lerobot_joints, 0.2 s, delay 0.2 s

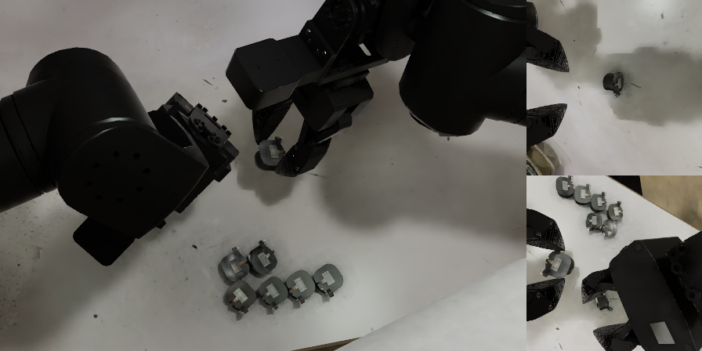R joints -61 -34 70 -108 -1 44 74, 406 -8 115, -12 39 -91, 94 35 2, 36. L joints -76 37 -89 -109 -79 -60 -53, 463 65 94, 50 -10 -86, 73 59 35, 41. Camera 149 51 827, 31 -6 -95, -19 -98 0
{"right_j1.pos": -60.6, "right_j2.pos": -33.7, "right_j3.pos": 70.3, "right_j4.pos": -107.5, "right_j5.pos": -1.3, "right_j6.pos": 44.2, "right_j7.pos": 73.8, "right_grip.pos": 39, "left_j1.pos": -76.4, "left_j2.pos": 37.1, "left_j3.pos": -88.7, "left_j4.pos": -109.5, "left_j5.pos": -79.3, "left_j6.pos": -59.8, "left_j7.pos": -52.9, "left_grip.pos": 44}

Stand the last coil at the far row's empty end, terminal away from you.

{"right_j1.pos": -60.8, "right_j2.pos": -33.6, "right_j3.pos": 70.7, "right_j4.pos": -107.7, "right_j5.pos": -0.9, "right_j6.pos": 44.3, "right_j7.pos": 74.1, "right_grip.pos": 26, "left_j1.pos": -81.1, "left_j2.pos": 36.8, "left_j3.pos": -89.6, "left_j4.pos": -99.2, "left_j5.pos": -80.7, "left_j6.pos": -69.4, "left_j7.pos": -35.3, "left_grip.pos": 46}
